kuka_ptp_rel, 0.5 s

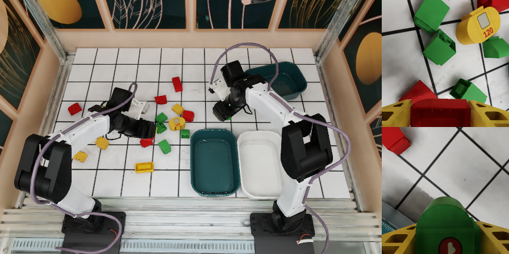R joints 25 104 82 -48 -5 -18, 375 -128 110, 27 20 -94, 66 -75 3, 42. L joints -17 90 52 -30 19 -9, 306 151 74, 24 -43 -87, -26 -89 37, 47. Camera -163 -23 964, 48 2 -88, 1 -100 -1

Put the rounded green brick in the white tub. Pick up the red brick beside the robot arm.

R: PTP_REL {A1 -2.95, A2 -13.07, A3 -13.46, A4 -0.03, A5 0.70, A6 -3.21}
R: GRIP(0.0)
L: PTP_REL {A1 2.93, A2 8.17, A3 6.26, A4 4.03, A5 11.70, A6 -5.10}
L: GRIP(3.4)
